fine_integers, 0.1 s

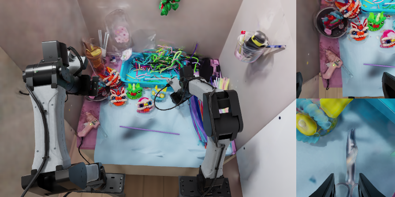R 416 -116 35, 27 23 -94, 63 -78 -1, 30. L 277 260 320, 49 0 -87, -1 -100 -1, 98. Camera -106 1 860, 54 3 -84, 4 -100 -1
41590,-11611,3547,-28056,-9827,-5032,3020,27708,26028,31956,-30335,181,-7899,9820

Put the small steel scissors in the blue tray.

41884,-11809,3192,-28117,-9662,-5108,3140,27704,26025,31963,-30337,180,-7902,9820
